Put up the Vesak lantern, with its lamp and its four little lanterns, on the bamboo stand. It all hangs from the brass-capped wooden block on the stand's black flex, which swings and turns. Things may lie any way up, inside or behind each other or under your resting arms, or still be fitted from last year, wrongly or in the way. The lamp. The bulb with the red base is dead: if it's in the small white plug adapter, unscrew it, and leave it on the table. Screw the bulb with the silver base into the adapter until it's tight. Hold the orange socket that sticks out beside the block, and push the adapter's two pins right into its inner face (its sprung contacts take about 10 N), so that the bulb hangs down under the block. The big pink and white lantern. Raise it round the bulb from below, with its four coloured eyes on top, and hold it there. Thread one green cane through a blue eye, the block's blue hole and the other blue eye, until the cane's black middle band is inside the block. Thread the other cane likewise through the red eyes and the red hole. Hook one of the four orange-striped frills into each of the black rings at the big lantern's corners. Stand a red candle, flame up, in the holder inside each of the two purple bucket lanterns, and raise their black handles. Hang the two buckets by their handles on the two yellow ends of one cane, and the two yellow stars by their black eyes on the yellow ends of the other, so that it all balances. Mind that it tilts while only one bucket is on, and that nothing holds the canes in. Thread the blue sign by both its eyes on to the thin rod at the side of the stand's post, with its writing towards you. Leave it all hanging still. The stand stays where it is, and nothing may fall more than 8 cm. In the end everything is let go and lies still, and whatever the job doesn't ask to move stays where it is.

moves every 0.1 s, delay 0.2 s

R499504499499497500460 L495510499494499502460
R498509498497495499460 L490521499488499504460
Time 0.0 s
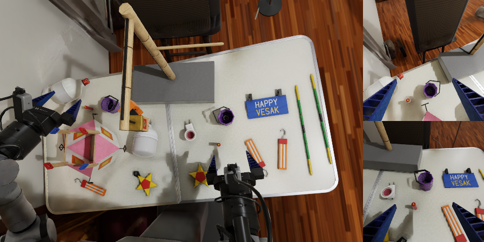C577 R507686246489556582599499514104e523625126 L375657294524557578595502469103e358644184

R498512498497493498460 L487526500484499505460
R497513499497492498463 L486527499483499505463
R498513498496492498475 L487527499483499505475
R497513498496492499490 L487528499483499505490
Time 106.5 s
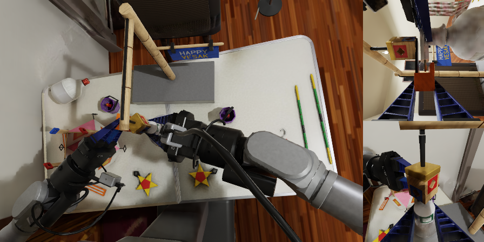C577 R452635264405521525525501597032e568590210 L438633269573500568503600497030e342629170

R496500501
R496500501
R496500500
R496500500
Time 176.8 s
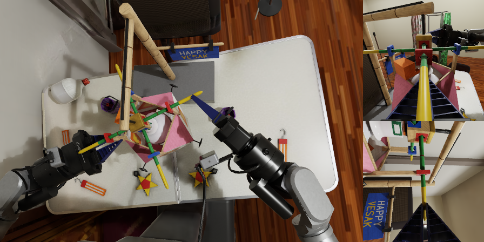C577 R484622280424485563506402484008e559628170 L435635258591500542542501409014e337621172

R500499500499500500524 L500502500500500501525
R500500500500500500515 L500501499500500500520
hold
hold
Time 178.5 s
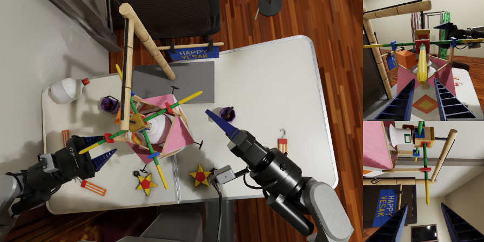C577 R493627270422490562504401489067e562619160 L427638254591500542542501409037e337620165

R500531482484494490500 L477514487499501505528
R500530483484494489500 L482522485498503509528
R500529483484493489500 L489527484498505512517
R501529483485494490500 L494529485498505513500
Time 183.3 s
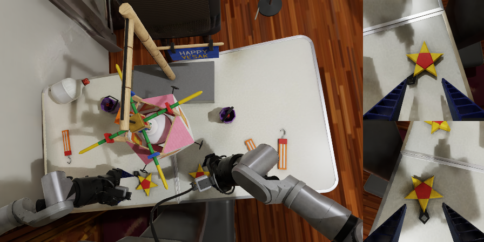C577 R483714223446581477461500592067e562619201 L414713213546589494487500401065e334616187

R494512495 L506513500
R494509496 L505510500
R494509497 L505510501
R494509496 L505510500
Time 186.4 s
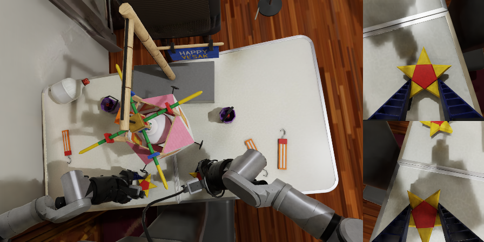C577 R476712221439577480469500595049e561622197 L420718212545589494487499401048e339625187

R504482511498516511500 L500475518504507496500
R506482515499517511500 L501477521504508495500
R510482518499517510500 L501478523505508494500
R513482521499518509500 L500480522506507494500
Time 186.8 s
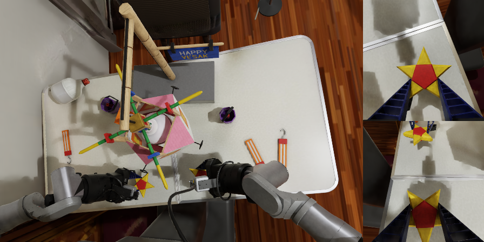C577 R478703226422563497495498600049e567617187 L421706217551586492477504403048e335618191

R515481525500518509500 L499482520506507495500
R516480524500518509500 L499482518507507495500
R518481526500518508500 L499484517507506495500
R520481526500517507500 L498485515506506495500
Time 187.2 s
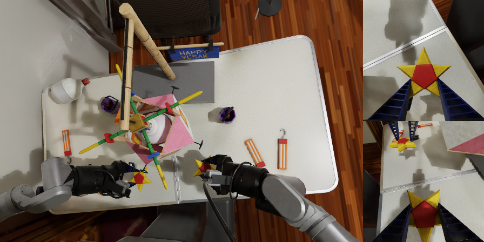C577 R482695234417553515518499598049e568614179 L421700223556582492469513406048e334613195

R513488518501511504500 L498491510504504497500
R514489518501511504500 L498493509505503498500
R517484523500514506500 L499491508506504497500
R516486521500512504500 L498492507505503497500
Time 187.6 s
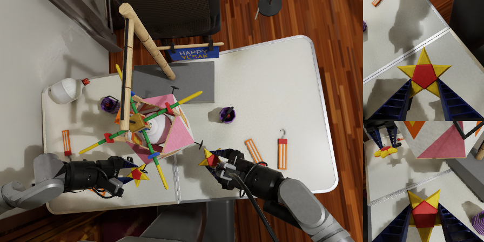C577 R488689242417546531536501593049e569613172 L421696227560579494463521410048e332609195

R517487520501512504500 L498493506505503497500
R519483523500514505500 L497493506506504497500
R517486520500512504500 L497494506505503498500
R517486520501511504500 L497494505505503498500
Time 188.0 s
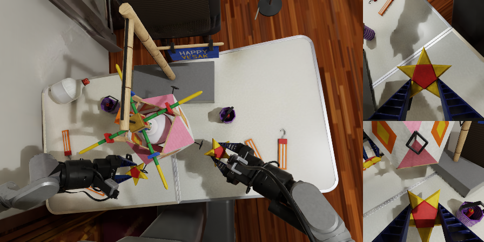C577 R496684251422541547553505584049e568612167 L421692230564577496459530414048e331607195

R521485523500513504500 L497494505506504497500
R521487523500512503500 L497495505506503498500
R522487522500512503500 L497495505506503498500
R525487523500514504500 L497494504506504498500
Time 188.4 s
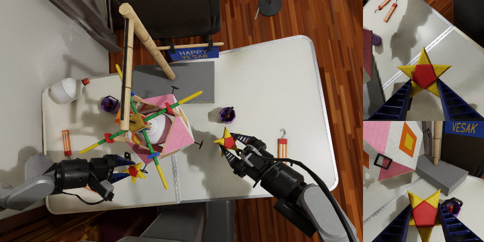C577 R504679259429537560566508574049e567612163 L421690231567574498456538418048e330604193

R524488521500513503500 L497495504506503498500
R524489521499512503500 L497496504506503498500e498498492
R525488523499513503500 L496496503506503498500
R525489522500513503500 L497496504506502498500
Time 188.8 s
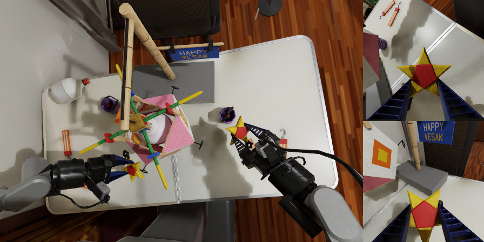C577 R514674268439535572579512561049e567611162 L420688232569572501453546425048e329603192

R525490520499513503500 L497496504506503499500
R528490521499514503500 L496495503507504499500
R525491519499512502500 L496496503506503498500
R525492518498512502500 L497496502506502498500
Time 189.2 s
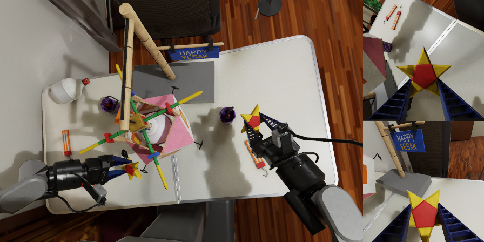C577 R526671276454534582589516544049e568610162 L419686233571570504450554432048e329602189

R528492520498513503500 L497496504507503499500
R524492519499512502500 L497496502506503499500
R526495518498513502500 L497495503506503499500
R528496519497514503500 L495496503507504499500
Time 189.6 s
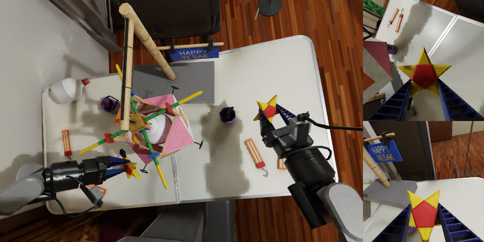C577 R537669283468535588594520526049e569607164 L419684234574567506449561440048e328601187

R522497515498511502500 L496496503506503499500
R524499514497512502500 L496496502506503499500
R530502515495516503500 L497495503508504499500
R521500512497511502500 L497497502505502499500
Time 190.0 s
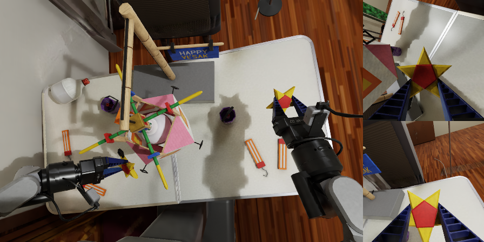C577 R548668289484538591597525507049e571605168 L417683235575565508447568449048e328600184

R520502511496511502500 L498496502506502499500
R527506512494515504500 L497494503508504499500
R527507513493517504500 L497492503509505499500
R524510510492517505500 L496492503509505499500
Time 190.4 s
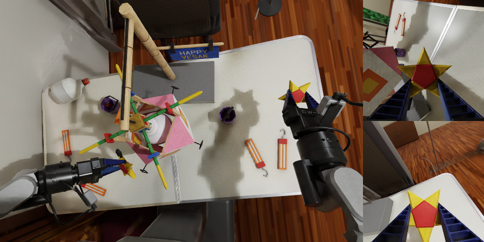C577 R559670293500545590595529485049e573602175 L417681235577563511446573459048e328600181

R518511508492516505500 L497492503509505498500
R517513506491515506500 L496493503509505499500
R510514504490514507500 L496492504509505499500
R507513503490515506500 L497491504510505499500
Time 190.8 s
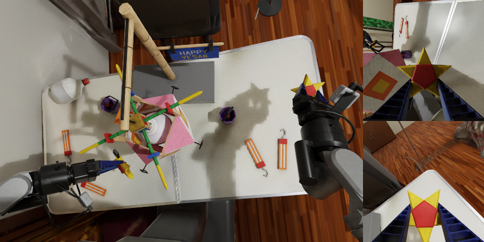C577 R568676295518558579583534456049e573600185 L415677236579559512444579475048e328601177

R499514501490514508500 L497491504510504499500
R495514499489512509500 L497491503509505499500
R490513498489511510500 L497490504509505499500
R486511499489511510500 L496490505509505499500
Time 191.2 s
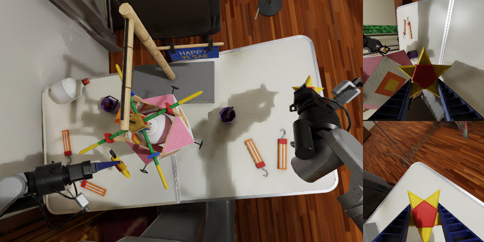C577 R568682295524571566570534438049e572601193 L415674237581557514445582489048e329603174

R479510498488510511500 L496489504509505499500
R475508497488509513500 L496489504509505500500
R472506497489508513500 L497488504509505500500
R471504497489507513500 L498487505510505499500
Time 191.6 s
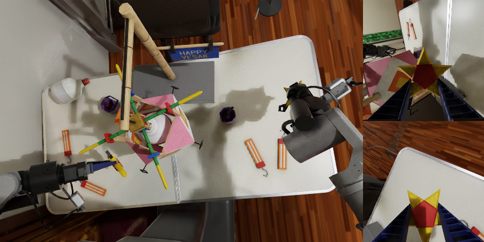C577 R560687292519585549554533422049e569604200 L414670238583554515445584505048e329604171

R466500497489505514500 L498487505509505499500
R465496498490504515500 L497487505509505500500e499498500
R478494501494503510500 L498491504506503500500
R479491501495502509500 L498493503505503500500
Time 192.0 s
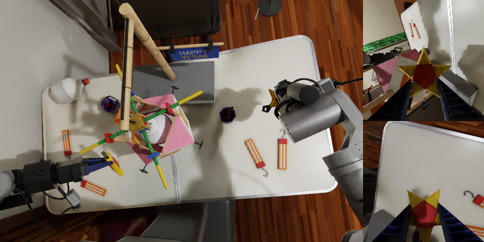C577 R546689290504594533541529413049e566607207 L413664240585550515447583520048e330605170

R470488499493501512500 L498490503507504500500
R473489502495500511500 L498490504506503499500
R475488502495500511500 L498490503506504499500
R470485499494501513500 L498489504507504500500
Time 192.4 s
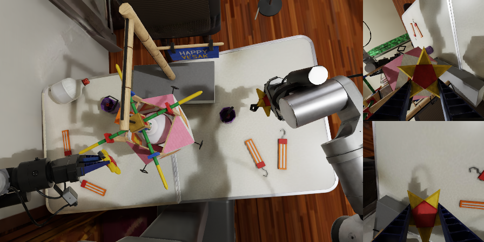C577 R535685289489596524535526410049e563608212 L413661241586548514450581530048e330605170

R474486502496501511500 L498490505506503500500
R475484501496499511500 L499490504506504499500
R471481500494498514500 L498488505507504499500
R475481502496499512500 L498489505506503500500
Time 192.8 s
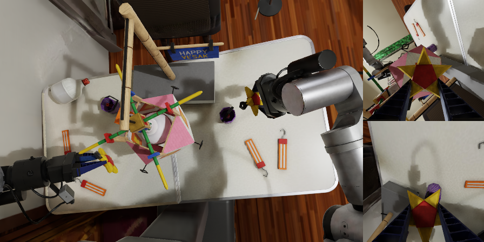C577 R524680288472595516531525408049e560609216 L412657242588547513452578540048e330606170

R477480503497499512500 L499489504506503500500
R473476501496498514500 L499487504508504499500
R476478502497498512500 L498488504507504499500
R477476502497498512500 L498488504506504500500
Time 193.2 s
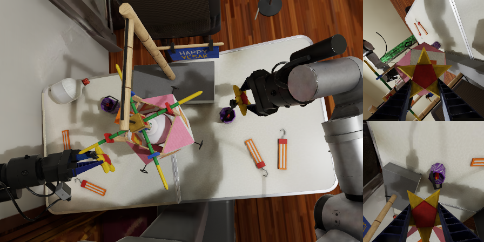C577 R515673288456589510528524407049e557609219 L412653243588545513455575548048e330607171

R475472502497497514500 L498487505507504500500
R478474503498497512500 L499488505507503500500
R480474502499497512500 L499488504507503499500
R479470502499496514500 L499487503507504499500
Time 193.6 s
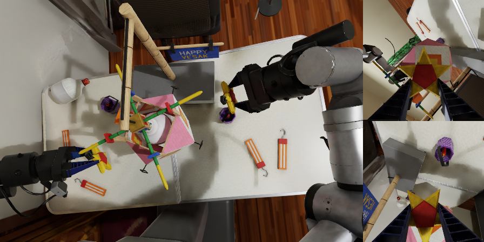C577 R506663288442581504528525407049e554609224 L411649244589544512458571557048e330607172

R482472502499497513500 L498488504506503499500
R483472502499497512500 L498488504506503499500
R485473502499496512500 L498489504506503499500
R486475503500496511500 L498490504506503500500
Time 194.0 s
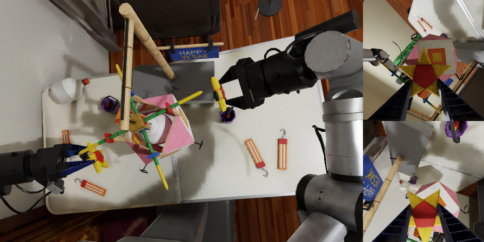C577 R497651288427568499528529408049e550609228 L411644245591541511463566566048e330608172

R489480502500498508500 L499492503505502500500e498497504
R491483502500498506500 L499492503504502500500
R493486501500498506500e498491505 L499494502503502500500
R493488502500499505500e500491504 L499495502
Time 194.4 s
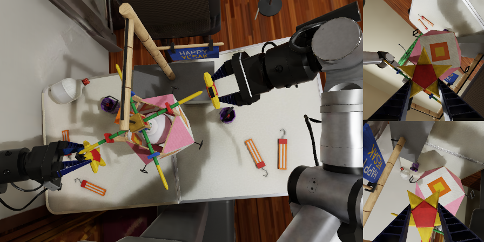C577 R494645289420561496528531409049e548607231 L411641246591540510465562570048e330608173

R497494501500499502500 L499496502502501500500
R496493501500499503500 L499496502
R496493501500499503500 L499496502502501500500
R496492501500499503500 L499496501
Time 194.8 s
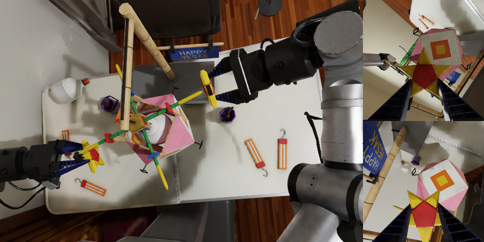C577 R492641289417556494528532410049e547605232 L410640246591539509467561572048e330608174

R496492501501499503500 L499496501502501500500
R496493501 L499497501
R497495501e502494501 L500498501
R498496501e502494501 L500498501e502504499
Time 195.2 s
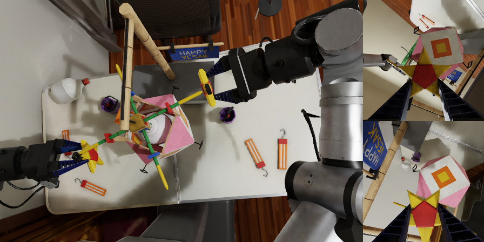C577 R490639289416553494528533410049e546605233 L410639246592539509468559574048e330608175

Le502504499
L500498501
hold
hold
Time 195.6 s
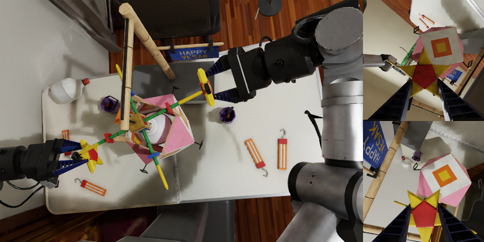C577 R490639289416553494528533410049e547604233 L410639246592539509468559574048e331609175

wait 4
R497503499499500502500 L503499503
R494506498499500503500 L505498505501500499500
R494506497 L506500504
R495503497 L505501503
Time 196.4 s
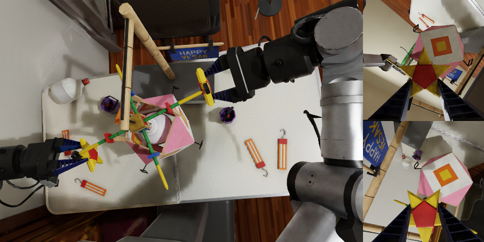C577 R489640289415551493528534410049e546604233 L411638247592539509468559574048e331609175

R494500497 L505501502
R495501497 L506500502
R495500497 L506500502
R495500497e505497497 L505501502
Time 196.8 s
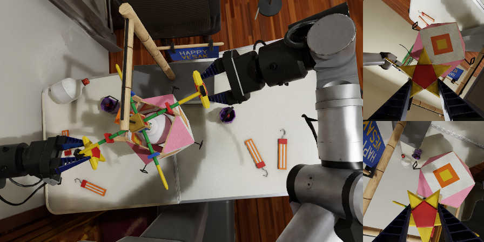C577 R486640288414551493527534410049e547606232 L413638249592538510468558575048e331610177

R494500496498500500500e505496498 L506501502
R495503493496500498500 L507501503
R494502492495500497500 L508501503
R494502490493500497500 L509501503
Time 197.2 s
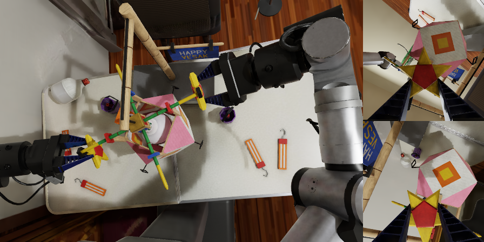C577 R484640286414551492527531409049e548606231 L416638250592538510468558575048e331611179

R497502493495500498500 L506501502
R497502495496500498500 L505501502
R497502494496500497500 L505501502
R496501494496499497500 L505501502
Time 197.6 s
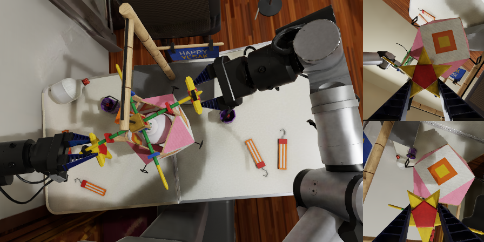C577 R482641284416553489527523407049e549605231 L418638251592538510468559575048e331611181

R498500497 L503501501
R498501497497500499500 L503501501
R498502495496501499500 L504501501
R497502494496500498500e502495500 L505501502
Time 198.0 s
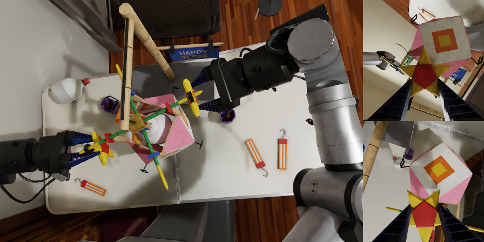C577 R481641282417555486528519406049e549604231 L420637252592538510468559575048e331611182

R497502495496500498500e502494501 L505501502
R499501497 L503501500
hold
hold
